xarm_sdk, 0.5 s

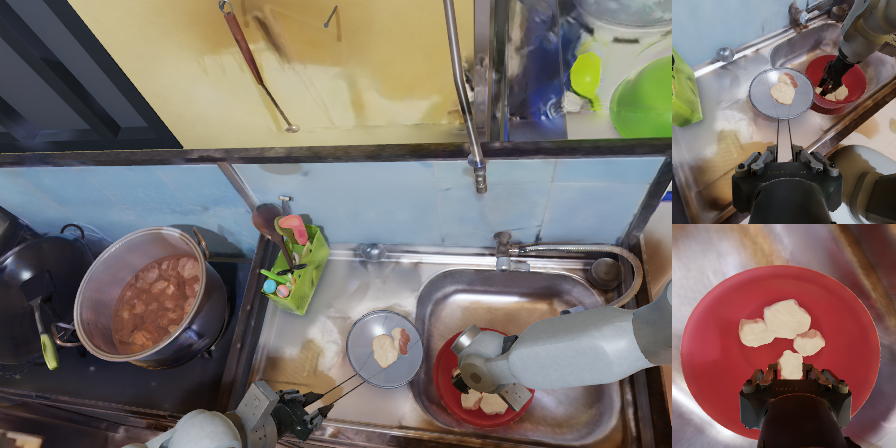R 401 -134 26, 16 10 -98, -50 87 1, 37. L 375 138 223, 29 -42 -86, -82 -58 0, 26. Camera 148 -70 1158, 54 10 -84, -18 -95 -24
right.set_servo_cartesian([401.1, -134.1, 26.3, 179.7, 11.1, -150.1])
right.set_gripper_position(308)
left.set_servo_cartesian([375.3, 138.4, 223.0, 179.9, -30.6, -54.8])
left.set_gripper_position(218)

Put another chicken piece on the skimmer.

right.set_servo_cartesian([396.2, -138.1, 52.1, 180.0, 11.5, -150.1])
right.set_gripper_position(138)
left.set_servo_cartesian([375.4, 138.5, 223.1, 179.9, -30.6, -54.8])
left.set_gripper_position(0)
